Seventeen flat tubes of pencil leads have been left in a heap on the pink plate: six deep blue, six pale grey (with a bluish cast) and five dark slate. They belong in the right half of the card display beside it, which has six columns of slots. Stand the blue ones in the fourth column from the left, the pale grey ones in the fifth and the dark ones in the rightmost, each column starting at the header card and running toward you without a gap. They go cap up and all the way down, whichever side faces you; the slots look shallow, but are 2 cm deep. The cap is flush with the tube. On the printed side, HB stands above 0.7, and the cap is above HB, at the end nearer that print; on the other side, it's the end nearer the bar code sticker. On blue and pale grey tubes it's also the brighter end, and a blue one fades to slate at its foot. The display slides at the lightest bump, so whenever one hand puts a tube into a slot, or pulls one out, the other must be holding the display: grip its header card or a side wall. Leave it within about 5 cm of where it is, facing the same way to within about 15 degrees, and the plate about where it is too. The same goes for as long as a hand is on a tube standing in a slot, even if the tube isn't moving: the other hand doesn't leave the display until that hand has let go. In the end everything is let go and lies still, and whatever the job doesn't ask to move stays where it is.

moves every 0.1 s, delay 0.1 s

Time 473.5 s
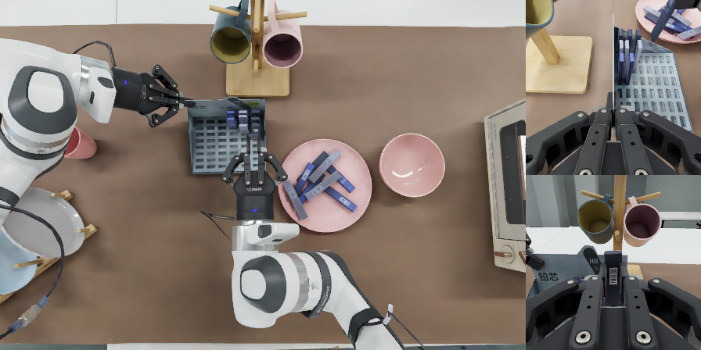C583 R493672293498508600600499502018e561591166 L459682313577564502502500400003e395601199

R501506501 L497504499
R501513503 L497504499
R501520505501501499490 L497504499
R500527507501501497490 L497504499
R499522506 L497504499
R497520507501501497490 L497504499
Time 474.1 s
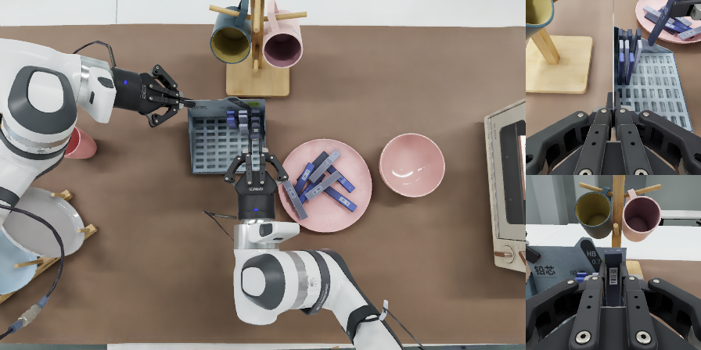C583 R494677293498509600600498502018e559593167 L459682313577564502502500400003e395601199

R496516507501501496490 L497504499
R496512507502501497490 L497504499
R497511507502501496490 L497504499
R498511506502502495490 L497504499
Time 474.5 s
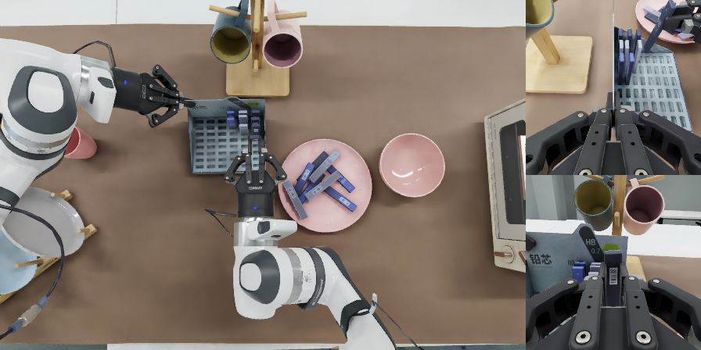C583 R494682294499509600600496501018e556595169 L459682313577564502502500400003e395601199

R498510506501501495490 L497504499
R498510506501502495490 L497504499
R498509506501502494490 L497504499
R498509505501502494490 L497504499
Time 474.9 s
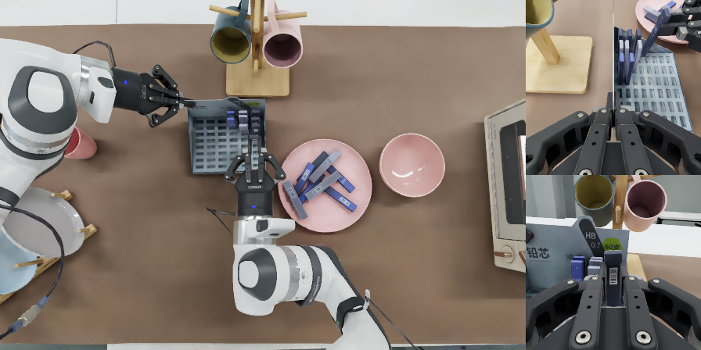C583 R494684295499508600600494501018e554597170 L459682313577564502502500400003e395601199

R499509504501502495490 L497504499
R499506503501502496490 L497504499
R500504503501502496490 L497504499
R500502503501502496490 L497504499
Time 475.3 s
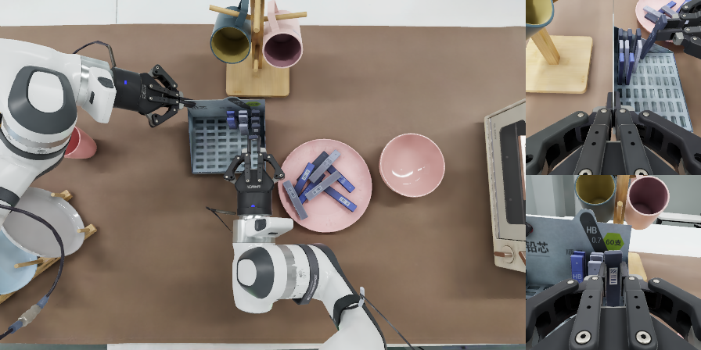C583 R493686295499508600600492501018e553598170 L459682313577564502502500400003e395601199

R500501503500502497490e499503505 L497504499
R500501503500502497490e500502505 L497504499
R500501503500502497490 L497504499
R501500503500501497490 L497504499
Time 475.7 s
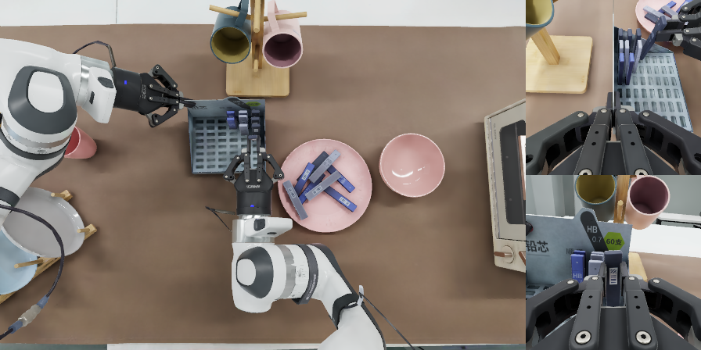C583 R493687296500508600600491501018e553599171 L459682313577564502502500400003e395601199

L497504499
L497504499
L497504499
L497504499
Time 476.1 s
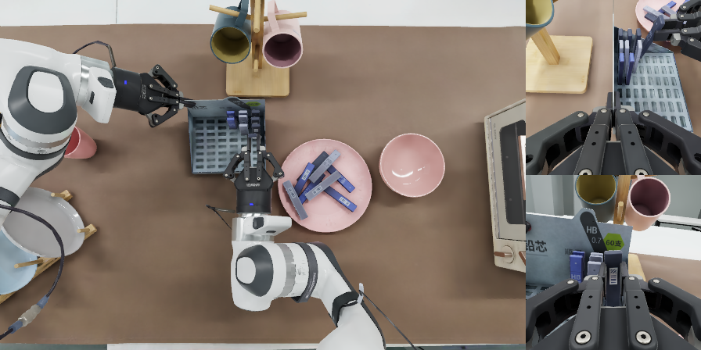C583 R493687296500508600599489501018e553599172 L459682313577564502502500400003e395601199

L497504499
L497504499
L497504499
R501504499 L497504499
R501508499 L497504499
R501511499 L497504499
R501512500 L497504499
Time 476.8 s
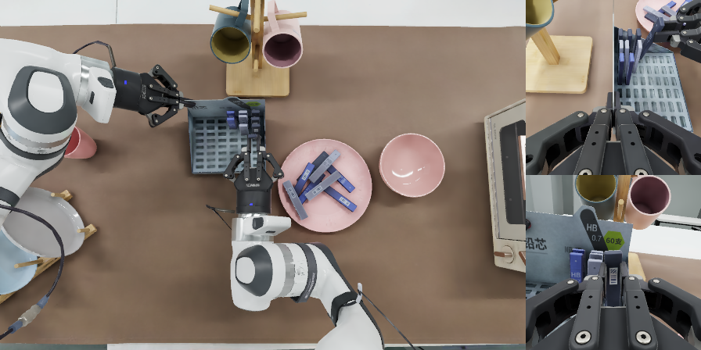C583 R493688296501508600599488500018e553599172 L459682313577564502502500400003e395601199

R501508500 L497504499
R500506500 L497504499
R501506500 L497504499
R501505499 L497504499
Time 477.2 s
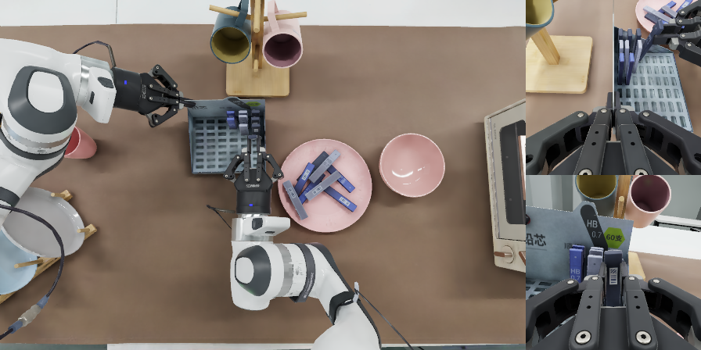C583 R493689296501507600599488500018e552600172 L459682313577564502502500400003e395601199

R501505497 L497504499
R501504495 L497504499
R501504493 L497504499
R501504491 L497504499
R499504491499500503490 L497504499
R498504492499499505490 L497504499
R496504493499499507490 L497504499
R495504494499499509490 L497504499
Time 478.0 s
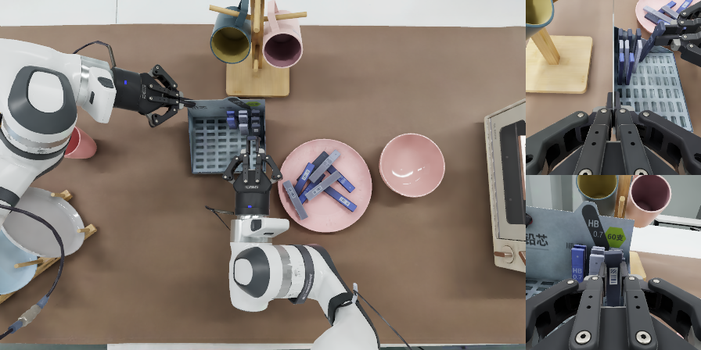C583 R492689295501507600599489500018e552600172 L459682313577564502502500400003e395601199

R497504495499499508490 L497504499
R497504496500498507490e504498504 L497504499
R499504496500498506490e505498504 L497504499
R502504496500498505490 L497504499
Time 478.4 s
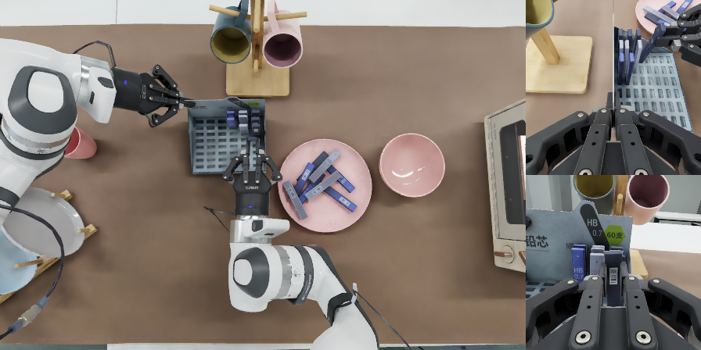C583 R493690295502508600600493499018e552600172 L459682313577564502502500400003e395601199

R504504497500497504490 L497504499
R504502497500497503490 L497504499
R504502497500496503490 L497504499
R504502498499496503490 L497504499
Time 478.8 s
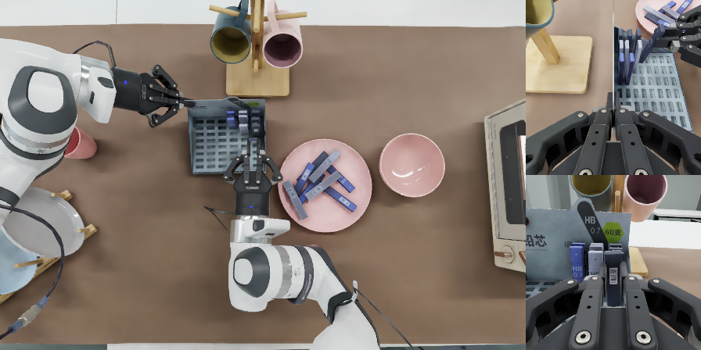C583 R493690295502508600600496498018e552600173 L459682313577564502502500400003e395601199

R504503499499496503490 L497504499
R504503499498496503490 L497504499
R504503499499496502490 L497504499
R504503499499496502490e510494504 L497504499
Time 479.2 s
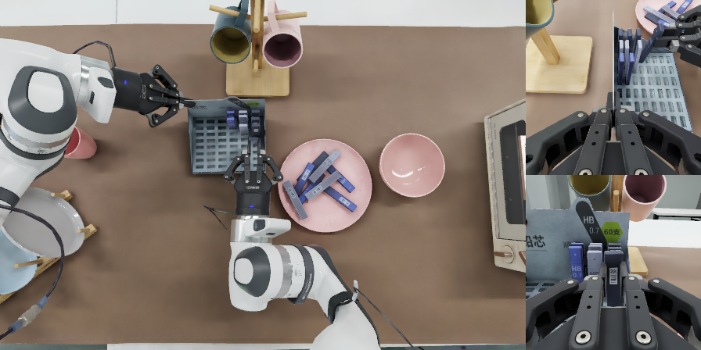C583 R493691295502508600600497498018e553600174 L459682313577564502502500400003e395601199

R503502498499496502490e510494504 L497504499
R502502497499496502490 L497504499
R502501497499496501490 L497504499
R502500496499496501490 L497504499
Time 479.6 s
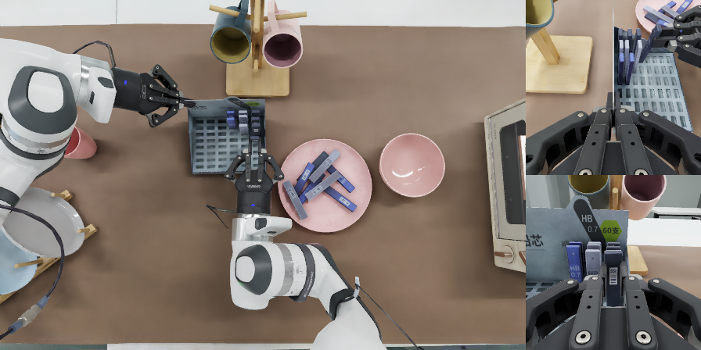C583 R494691296502508600600497498018e553600175 L459682313577564502502500400003e395601199

R502500495499497501490 L497504499
R502500495 L497504499
R501500495 L497504499
R501500495 L497504499
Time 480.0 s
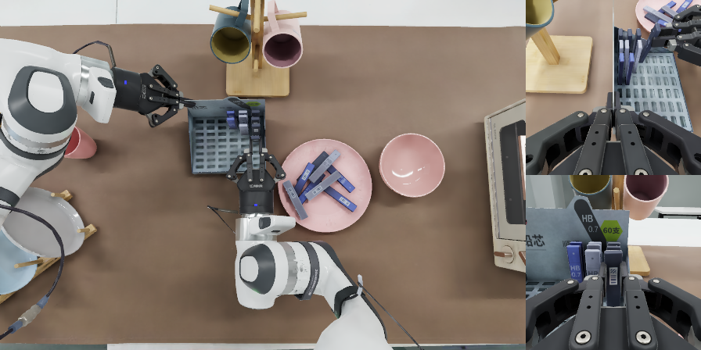C583 R494691296499509600600498501018e554600175 L459682313577564502502500400003e395601199

R501500496 L497504499
R500499497 L497504499
L497504499
L497504499
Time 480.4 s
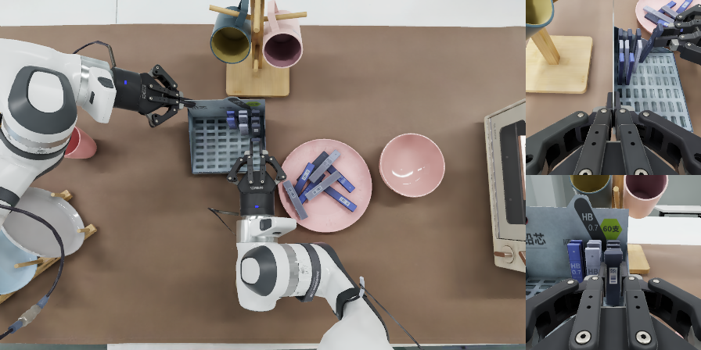C583 R494691295499509600600499502018e555599175 L459682313577564502502500400003e395601199

L497504499
L497504499
R500499503496500500490 L497504499
R500499507491500501490 L497504499
R500499510487500500490 L497504499
R500499512484501500490 L497504499
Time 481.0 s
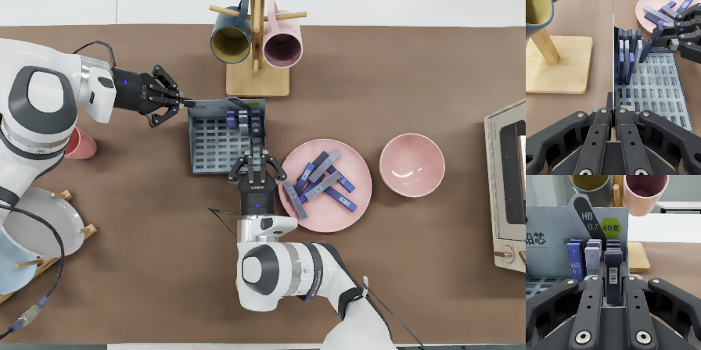C583 R494691295497513599600500503018e556598175 L459682313577564502502500400003e395601199

R500499511488502499514 L497504499
R499500509493503499513 L497504499
R499500508498503499513 L497504499
R498500507499503498508 L497504499
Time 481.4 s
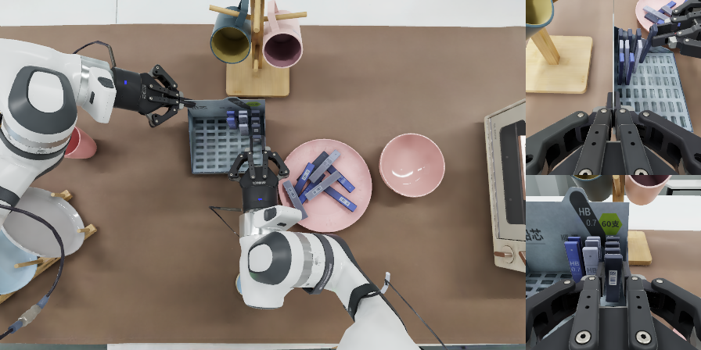C583 R495691296496524597600501504027e560596175 L459682313577564502502500400003e395601199

R498499508500503498500 L497504499
R499499508500503499500 L497504499
R498498509 L497504499
R497498508 L497504499
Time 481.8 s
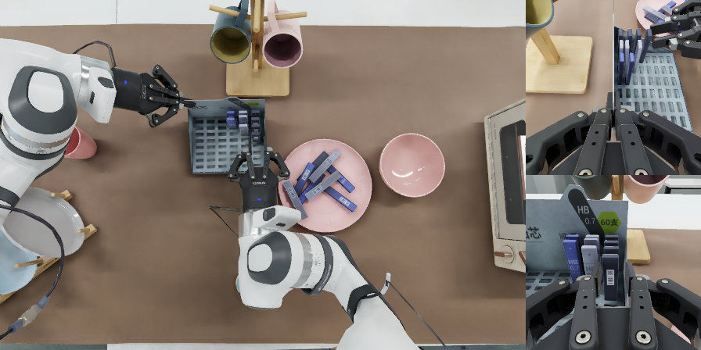C583 R495691296497525597600500503031e560596175 L459682313577564502502500400003e395601199

R497500507 L497504499
R498503506 L497504499
R499504504 L497504499
R499495491498501499500 L497504499
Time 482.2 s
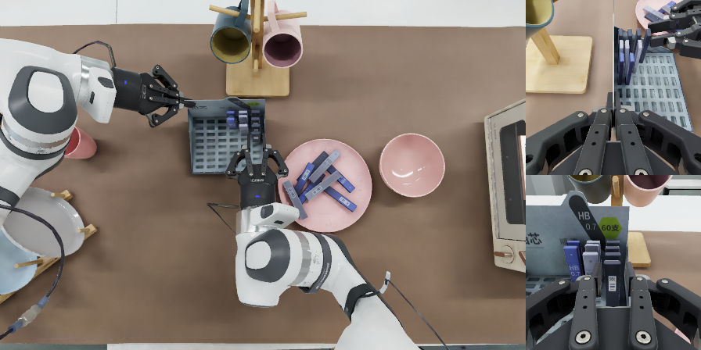C583 R494690298498525597600500502031e560596175 L459682313577564502502500400003e395601199

R500483478496500498500 L497504499
R501474470489499496500 L497504499
R504466464482498495500 L497504499
R511468463477496495500 L497504499
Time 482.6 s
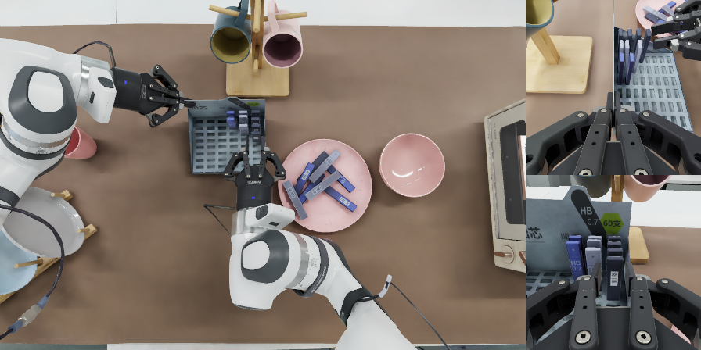C583 R493690295501531595600496500031e561595174 L459682313577564502502500400003e395601199

R518472463475495495500 L497504499
R527483464474494495500 L497504499
R530491465474494494500 L497504499
R530498464475493494500 L497504499
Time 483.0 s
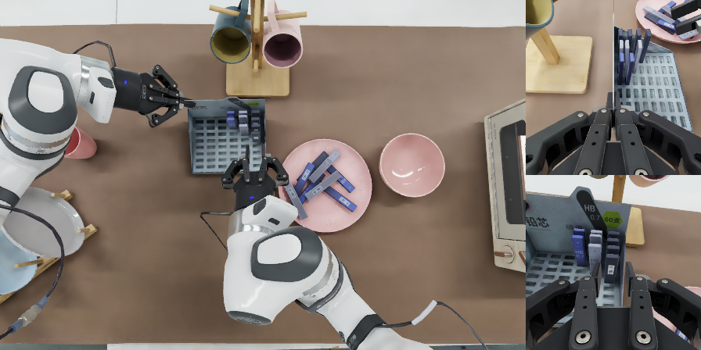C583 R495683288501555583599490505031e570589170 L459682313577564502502500400003e395601199

R528502464475493494500 L497504499
R527505462475492495500 L497504499
R526506462475492496500 L497504499
R526507463475491496500 L497504499
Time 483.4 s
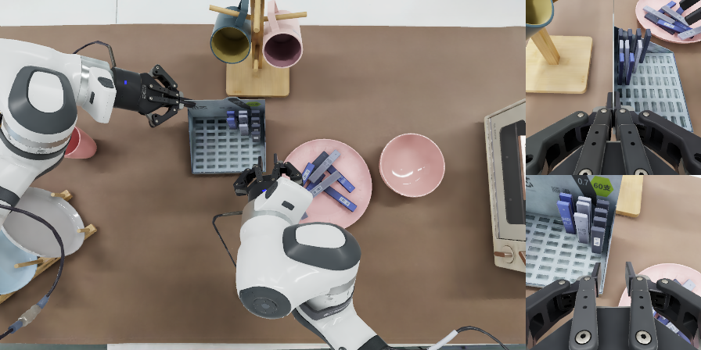C583 R502685282502576565598486514031e576585168 L459682313577564502502500400003e395601199

R527508464475491496500 L497504499
R528509464476491496500 L497504499
R528509463476491496500 L497504499
R528510463476491496500 L497504499
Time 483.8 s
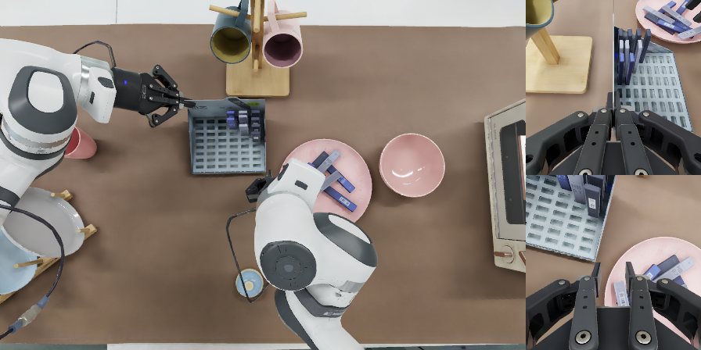C583 R507689275500591542596488526031e579584167 L459682313577564502502500400003e395601199

R527510464475492497500 L497504499
R526511467475492497500 L497504499
R524512470475491498500 L497504499
R519518476480493498500 L497504499
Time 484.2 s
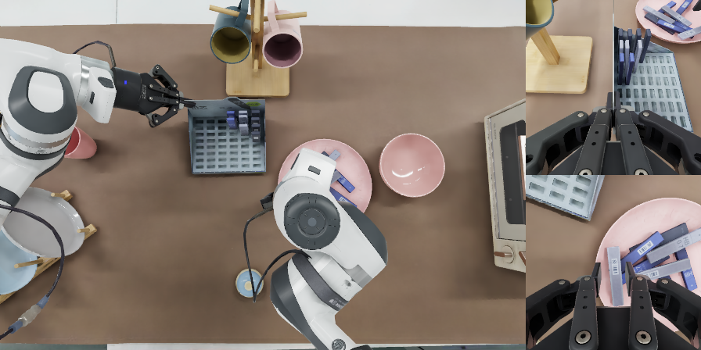C583 R514693266499599516593495537031e580584168 L459682313577564502502500400003e395601199

R514524483485495499500 L497504499
R509524489490497499500 L497504499
R505524492494498498500 L497504499
R503520494497499498500 L497504499
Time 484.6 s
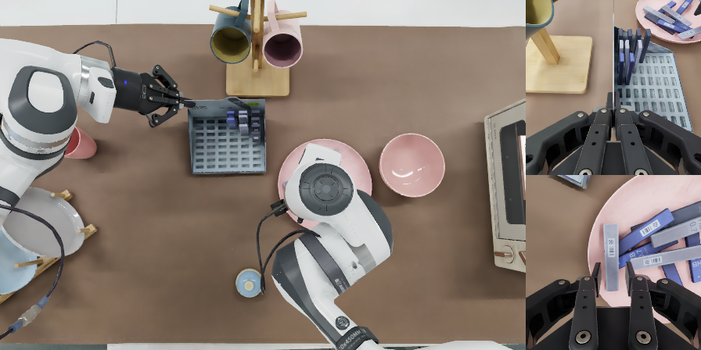C583 R518699262499600501591500542031e579585170 L459682313577564502502500400003e395601199

R502516495 L497504499
R502510497 L497504499
R502508498 L497504499
R503508498 L497504499
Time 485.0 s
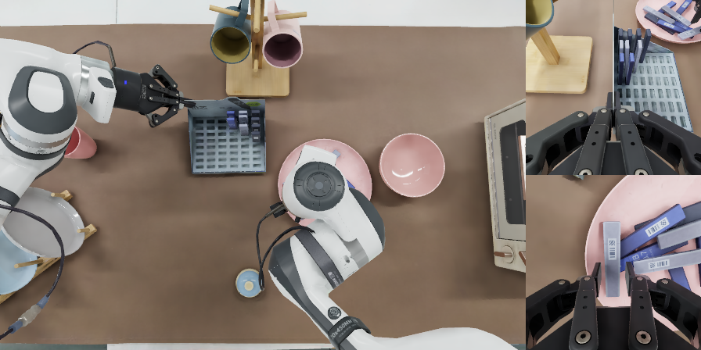C583 R518704261500600499590500543031e578587173 L459682313577564502502500400003e395601199

R503509498 L497504499
R503508498 L497504499
R503509497 L497504499
R503509497 L497504499
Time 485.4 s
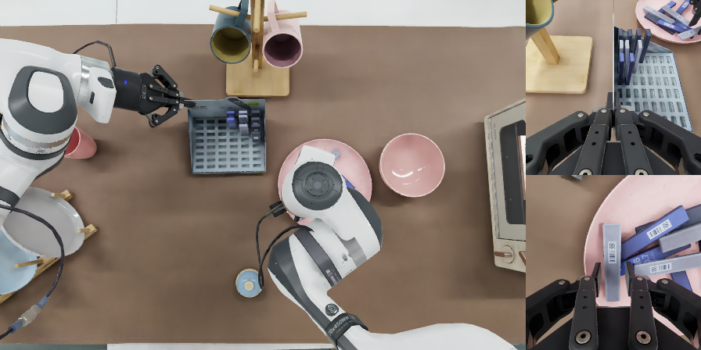C583 R518706261501600499590500543031e577587174 L459682313577564502502500400003e395601199

R503507497 L497504499
R504505496 L497504499
R504503496 L497504499
R504502496 L497504499
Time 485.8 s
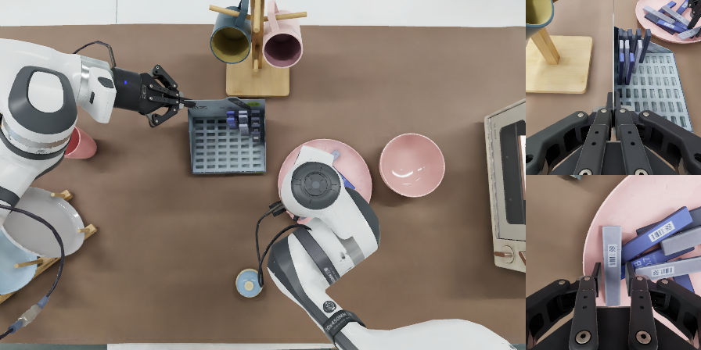C583 R518708262501600499590500543031e576588174 L459682313577564502502500400003e395601199

R504502496 L497504499
R504502496 L497504499
R504502496 L497504499
R504501496 L497504499
R503500496 L497504499
R502499496 L497504499
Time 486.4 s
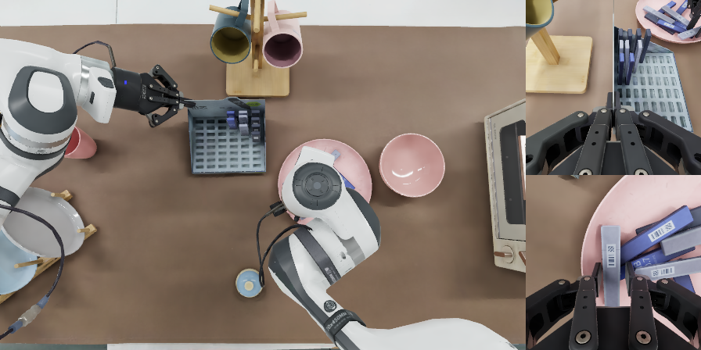C583 R518709262500600499590500543031e576588174 L459682313577564502502500400003e395601199

R502499496 L497504499
R502499496 L497504499
R502499496 L497504499
R502499496 L497504499
R502498497 L497504499
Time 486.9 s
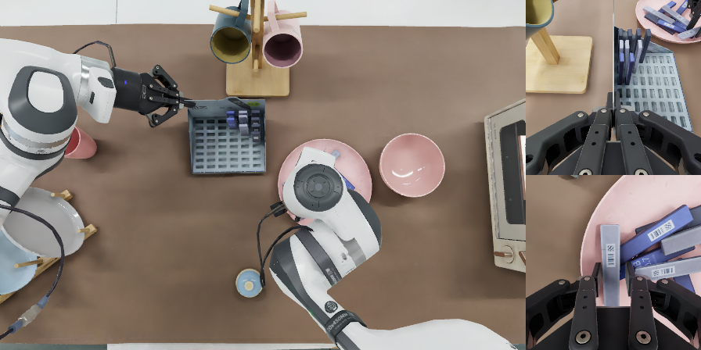C583 R518709261500600499590500543031e577587174 L459682313577564502502500400003e395601199

R501498498 L497504499
R501498499 L497504499
L497504499
L497504499
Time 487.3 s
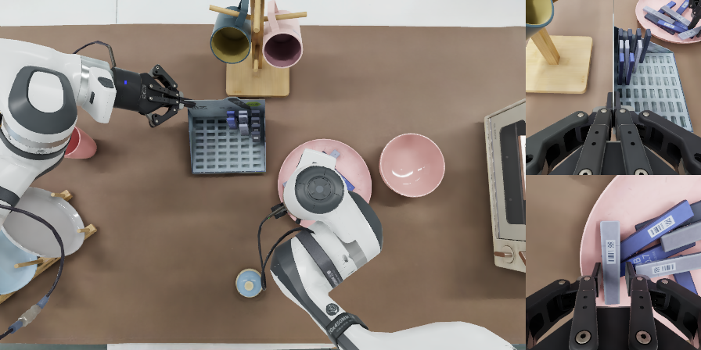C583 R518709261500600499590500543031e577587174 L459682313577564502502500400003e395601199

L497504499
L497504499
L497504499
L497504499
L497504499
R500499502 L497504499
R500499502 L497504499
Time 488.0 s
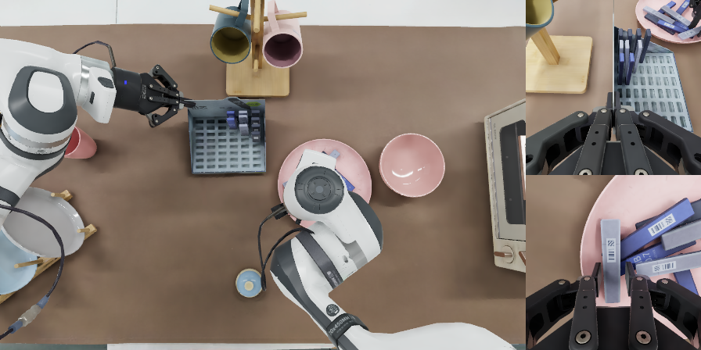C583 R519708260500600499590500543031e577587173 L459682313577564502502500400003e395601199

R500500502 L497504499
R500500502 L497504499
R500500502500500500470 L497504499
R500500502500500500470 L497504499
R500500502500500500470 L497504499
R500500502500500500483 L497504499
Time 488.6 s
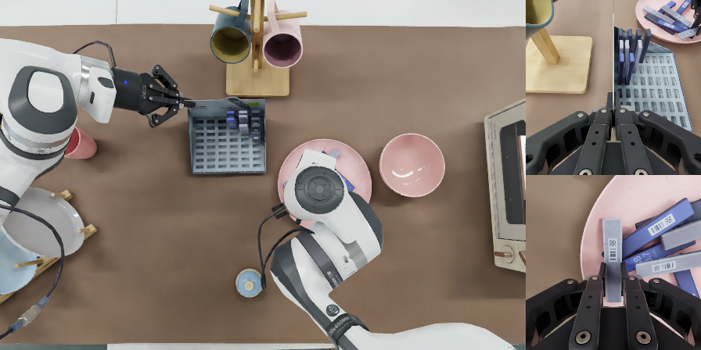C583 R519708260500600499590500543018e577587173 L459682313577564502502500400003e395601199

R500500502500500500483 L497504499
R500500502500500500483 L497504499
L497504499
L497504499
L497504499
L497504499
R499491500 L497504499
R499482500 L497504499
R494466499500502500490 L497504499
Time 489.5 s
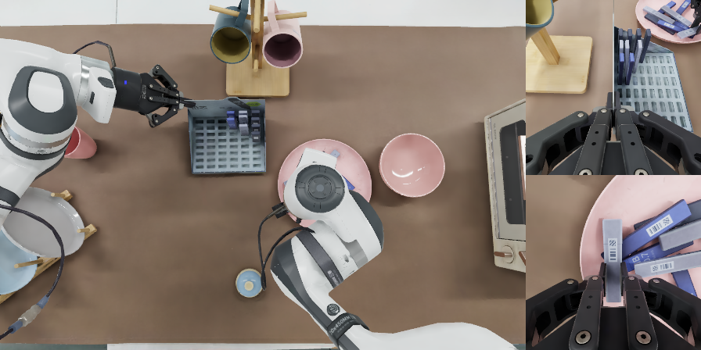C583 R519707261500600499590500543018e577587173 L459682313577564502502500400003e395601199

R490454496500505500490 L497504499
R477460490501511500490 L497504499
R464472485501517500490 L497504499
R465488484501516500490 L497504499
